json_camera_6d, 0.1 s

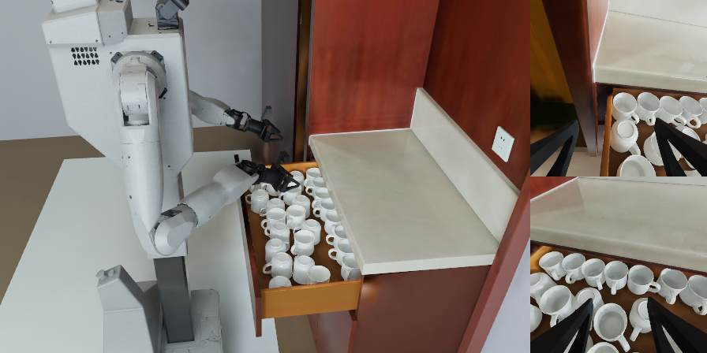R 109 17 1904, 84 16 52, 38 53 -76, 59. L 60 -181 2177, 91 30 28, 13 44 -89, 80. Base. Camera 1342, 0 -83 -56
{"right": {"position": [0.109, 0.017, 1.904], "rotation": [0.400, -0.833, -0.382, 0.376, 0.529, -0.761], "gripper": 0.059}, "left": {"position": [0.060, -0.181, 2.177], "rotation": [0.384, -0.848, -0.364, 0.127, 0.440, -0.889], "gripper": 0.080}, "base": [0.000, 0.000, 0.000]}

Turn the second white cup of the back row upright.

{"done": true}
